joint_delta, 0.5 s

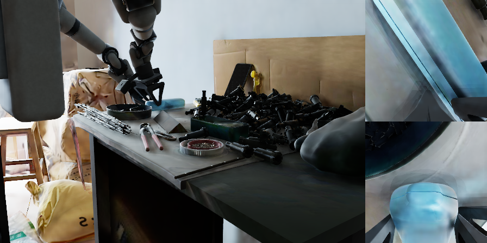R joints -28 -38 -56 -36 -100 -25 -67, 434 278 32, 33 1 -94, -1 100 0, 51. L joints -27 55 -38 -63 51 18 -64, 450 320 14, 27 -76 -59, -54 -62 57, 0. Camera -178 -750 210, 57 80 -20, 82 -58 0

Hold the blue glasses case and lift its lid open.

R504489508511483497498493 L501497510502498501493500
